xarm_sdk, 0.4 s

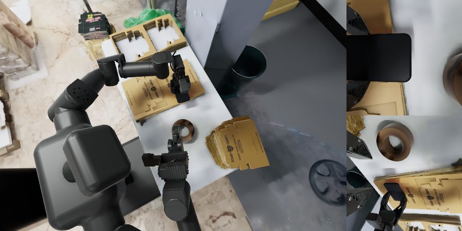R 329 30 282, 38 56 -74, 14 75 64, 54. L 477 294 84, 2 -14 -99, -99 17 -4, 80. Camera 242 -102 1030, 12 27 -96, 91 -42 0
right.set_servo_cartesian([328.7, 29.5, 281.8, 138.9, 11.8, 159.3])
right.set_gripper_position(425)
left.set_servo_cartesian([477.5, 294.3, 84.3, -177.7, -8.0, -100.0])
left.set_gripper_position(633)

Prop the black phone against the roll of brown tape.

right.set_servo_cartesian([328.5, 29.4, 281.7, 138.9, 11.8, 159.3])
right.set_gripper_position(419)
left.set_servo_cartesian([441.3, 189.0, 125.8, -181.5, -30.0, -86.7])
left.set_gripper_position(307)
